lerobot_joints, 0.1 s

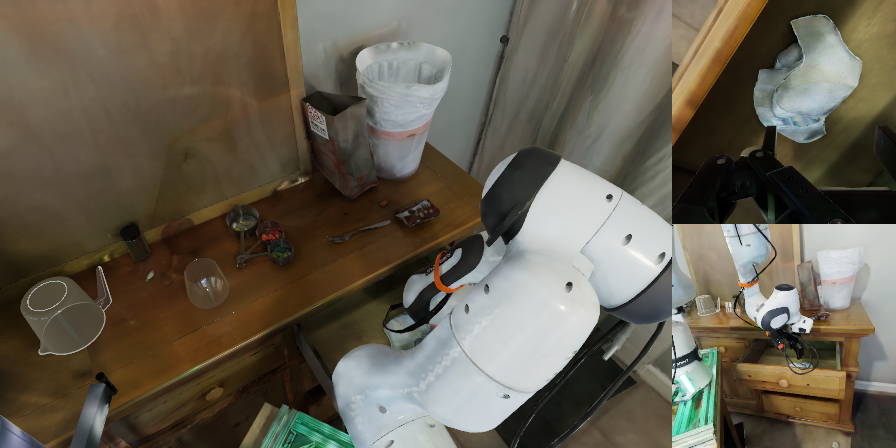R joints -42 28 32 -150 -29 181 13, 441 42 -91, 14 24 -96, -7 97 23, 72. Camera -198 -13 860, 62 30 -73, 42 -91 -1
{"j1.pos": -41.6, "j2.pos": 28.3, "j3.pos": 31.7, "j4.pos": -150.3, "j5.pos": -29.2, "j6.pos": 180.7, "j7.pos": 12.9, "grip.pos": 82}

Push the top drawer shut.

{"j1.pos": -49.3, "j2.pos": 19.7, "j3.pos": 32.1, "j4.pos": -160.1, "j5.pos": -37.9, "j6.pos": 189.9, "j7.pos": 4.2, "grip.pos": 36}
